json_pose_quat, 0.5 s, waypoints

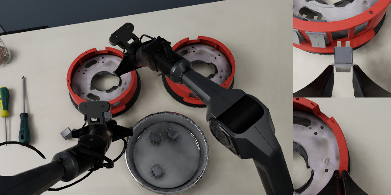R 519 18 86, 47 36 -80, 61 -79 0, 0. L 321 100 61, 60 -9 -79, -11 -99 3, 24. Camera 14 -12 852, 43 -1 -90, -12 -99 -4
{"right": {"position": [0.519, 0.018, 0.086], "rotation": [0.099, -0.898, -0.308, -0.297], "gripper": 0.000}, "left": {"position": [0.321, 0.100, 0.061], "rotation": [0.031, 0.945, -0.048, 0.321], "gripper": 0.024}}

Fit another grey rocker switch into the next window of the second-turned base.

{"right": {"position": [0.517, 0.018, 0.084], "rotation": [0.097, -0.902, -0.307, -0.288]}, "left": {"position": [0.333, 0.101, 0.059], "rotation": [0.028, 0.946, -0.046, 0.320], "gripper": 0.000}}
